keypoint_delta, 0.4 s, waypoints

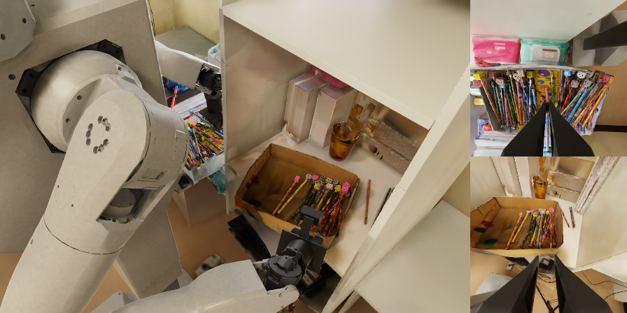R 184 711 397, 47 50 72, 86 -9 -50, 26. L -66 825 908, 6 100 -6, -75 1 -66, 6. Camera 1053, 0 73 68, 100 0 0

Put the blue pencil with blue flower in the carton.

R500500500496501502504500498 L419471396522497487521494465
